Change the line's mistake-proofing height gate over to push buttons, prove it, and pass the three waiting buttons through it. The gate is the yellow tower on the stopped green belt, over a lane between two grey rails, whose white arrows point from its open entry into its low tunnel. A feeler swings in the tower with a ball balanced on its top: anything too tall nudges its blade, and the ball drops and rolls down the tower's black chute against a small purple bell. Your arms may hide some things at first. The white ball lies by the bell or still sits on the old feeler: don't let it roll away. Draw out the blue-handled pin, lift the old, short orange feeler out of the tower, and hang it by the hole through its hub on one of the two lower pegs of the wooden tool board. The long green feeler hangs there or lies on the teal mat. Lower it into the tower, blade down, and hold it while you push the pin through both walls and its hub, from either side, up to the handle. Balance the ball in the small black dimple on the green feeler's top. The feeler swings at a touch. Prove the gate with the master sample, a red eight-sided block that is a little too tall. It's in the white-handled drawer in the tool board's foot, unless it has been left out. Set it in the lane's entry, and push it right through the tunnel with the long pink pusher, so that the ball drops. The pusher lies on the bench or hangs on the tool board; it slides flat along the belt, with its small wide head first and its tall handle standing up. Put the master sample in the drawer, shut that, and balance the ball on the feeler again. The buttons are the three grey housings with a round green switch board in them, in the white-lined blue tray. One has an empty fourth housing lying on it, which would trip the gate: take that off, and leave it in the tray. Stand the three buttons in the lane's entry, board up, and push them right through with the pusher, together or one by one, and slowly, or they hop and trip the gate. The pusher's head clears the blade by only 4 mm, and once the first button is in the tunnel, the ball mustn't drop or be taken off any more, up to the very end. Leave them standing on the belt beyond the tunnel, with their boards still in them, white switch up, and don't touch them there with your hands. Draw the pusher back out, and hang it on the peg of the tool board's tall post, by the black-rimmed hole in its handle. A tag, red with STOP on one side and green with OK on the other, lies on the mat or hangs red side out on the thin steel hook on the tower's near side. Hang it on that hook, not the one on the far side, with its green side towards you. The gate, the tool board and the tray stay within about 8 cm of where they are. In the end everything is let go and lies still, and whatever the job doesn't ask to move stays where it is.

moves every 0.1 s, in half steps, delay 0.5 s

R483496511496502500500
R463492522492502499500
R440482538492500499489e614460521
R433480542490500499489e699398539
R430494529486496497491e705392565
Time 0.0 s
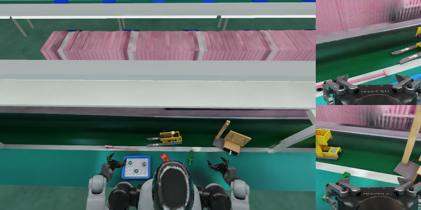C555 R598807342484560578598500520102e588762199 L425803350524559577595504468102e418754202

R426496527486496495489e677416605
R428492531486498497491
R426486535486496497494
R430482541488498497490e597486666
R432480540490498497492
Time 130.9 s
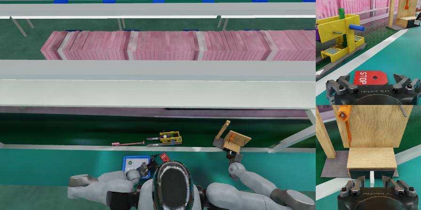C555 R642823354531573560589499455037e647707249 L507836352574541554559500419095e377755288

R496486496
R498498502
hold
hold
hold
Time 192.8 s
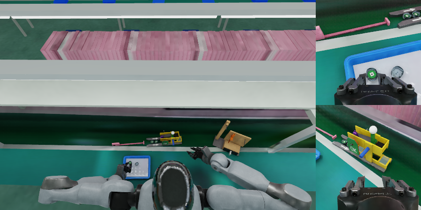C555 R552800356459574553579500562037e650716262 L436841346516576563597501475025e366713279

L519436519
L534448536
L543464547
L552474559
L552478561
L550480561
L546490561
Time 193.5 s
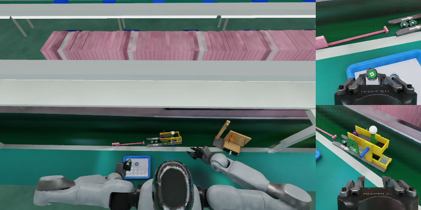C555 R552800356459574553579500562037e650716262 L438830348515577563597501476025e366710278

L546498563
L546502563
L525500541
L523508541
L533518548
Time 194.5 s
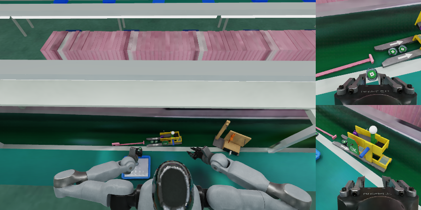C555 R552800356459574553579500562037e650716262 L462829375516576563597500475026e371739290

L516518533
L514514525
L511512519
L509510517
L507508514
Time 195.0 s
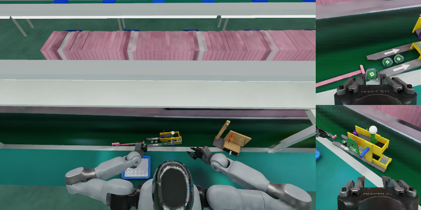C555 R552800356459574553579500562037e650716262 L468833383516576563597500475026e377751295

L505506512
L505506512
L507506512
L507504512
L505504510
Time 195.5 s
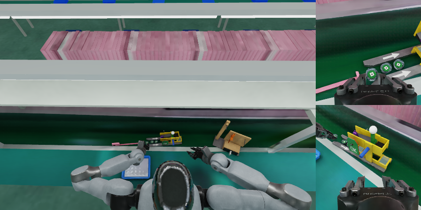C555 R552800356459574553579500562037e650716262 L471836387516576563597500475026e380756298

L502502506
hold
hold
hold
L500506504
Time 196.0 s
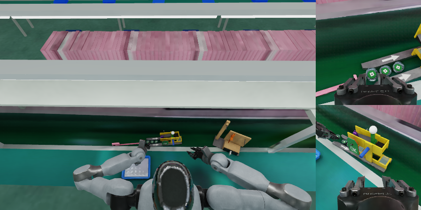C555 R552800356459574553579500562037e650716262 L472837389516576563597500475026e382758300

L500512504
L500514504
L500510502
L500510500
L500512500
L500514498
L500512498
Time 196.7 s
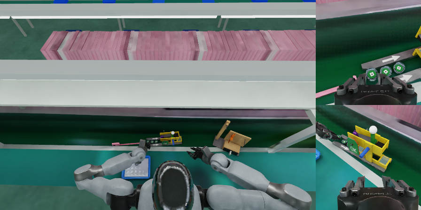C555 R552800356459574553579500562037e650716262 L473839390516576563597501475026e383759300

L500508498500500498514
L500504500500500498507
hold
hold
hold
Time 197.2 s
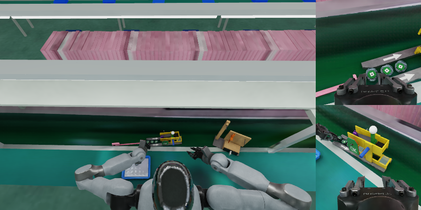C555 R552800356459574553579500562037e650716262 L472841390516576563597501475026e383759300

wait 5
L499480492
L497462486
L491450485500506500500
L481452485500512500500
L459466493498520502500
L450482495498526504500
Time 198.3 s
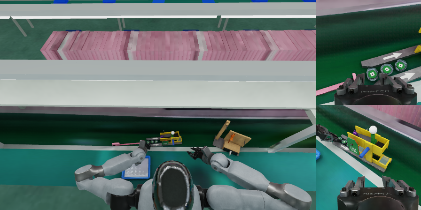C555 R552800356459574553579500562037e650716262 L472840389516576563597500476033e381756299

L432490502498530506500
L426496501496532506500
L442498504498518506500
L446500501496518504500
L444500496494530504500
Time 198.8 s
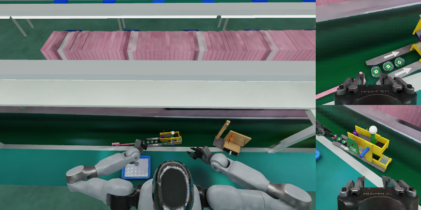C555 R552800356459574553579500562037e650716262 L464832386525577558591501459033e374744294

L436500506498518506500
L442500504498518504500
L442500498496530504500
L438498508498518506500
L442500508498518504500
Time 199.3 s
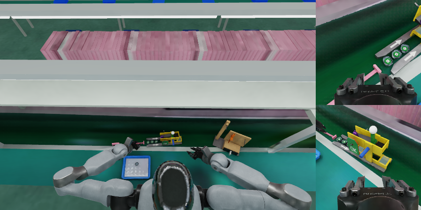C555 R552800356459574553579500562037e650716262 L451831385535580549580502440033e369732289

L442498500496528504500
L438498508498516506500
L442498508498518504500
L440498500496530504500
L443498510498518504500
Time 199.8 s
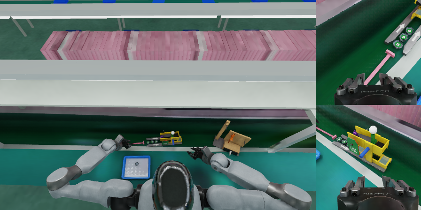C555 R552800356459574553579500562037e650716262 L439831385542582540566503425033e367725286

L445496512500518504500
L440496504498528504500
L446496509498518504500
L447496511498518502500
L446498503498526502500
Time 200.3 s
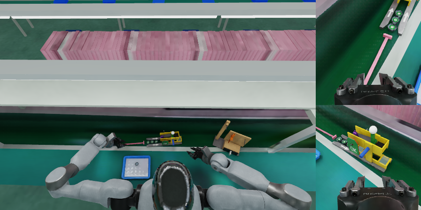C555 R552800356459574553579500562037e650716262 L423831384546585527547503412033e367725287

L444496510500518504500
L454496509498514504500
L464498504498516502500
L466496508500514502500
L470498506500510502500e507520514
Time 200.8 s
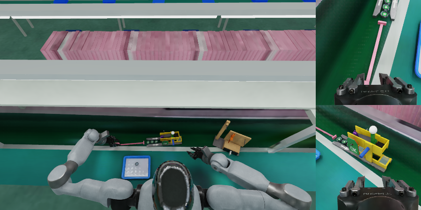C555 R552800356459574553579500562037e650716262 L411830384548586515527502404033e368727290

L480498507500508500500e507518512
L486500505500506500500
L486498505500506502500
L488498503
L490500503500506500500
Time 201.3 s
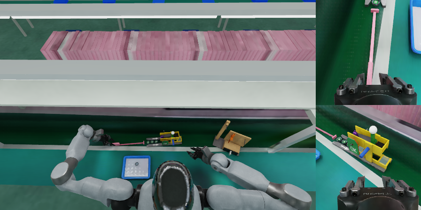C555 R552800356459574553579500562037e650716262 L401830384548588507513501401033e370731295

L490500501498506500500
L492500503498504500500
L492500503
hold
hold
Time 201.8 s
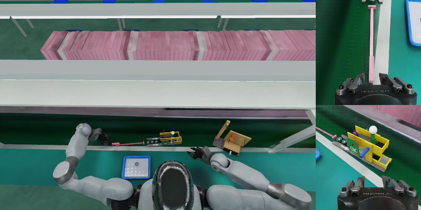C555 R552800356459574553579500562037e650716262 L398830384547588505509501400033e371732296

L504500502
L504500502
hold
hold
L508512501
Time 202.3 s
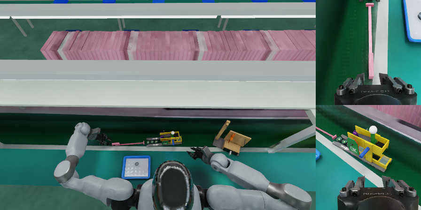C555 R552800356459574553579500562037e650716262 L396830384547588503507500400033e372733298

L514524501
L516530499
L510526497
L506520500
L504512500
L504510500
L504510500
L506512500
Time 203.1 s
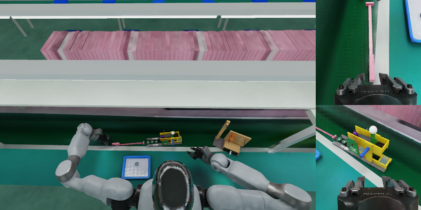C555 R552800356459574553579500562037e650716262 L399834385547588503507500400033e372735299

L504512500
L504512500
L502512498e500492504
L502506498500500500467e498490504
L498500500500500502467
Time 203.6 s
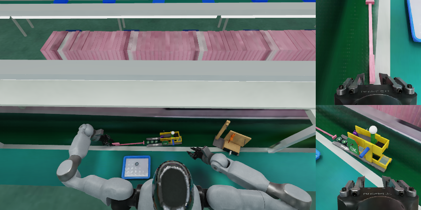C555 R552800356459574553579500562037e650716262 L401837385547588503507500400033e373736300

L498498502502500500477
L500500500500500500488
L500500500500500500488
L500498500500500500488
hold
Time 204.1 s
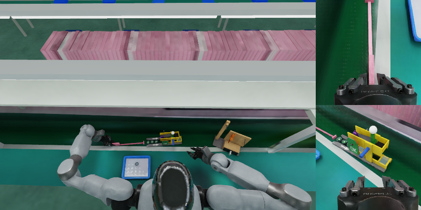C555 R552800356459574553579500562037e650716262 L401839385547588503507500400012e373735300

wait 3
L508494501
L518490501500500504490
L524490502
L528490502500500504490
L526496500
L528496502
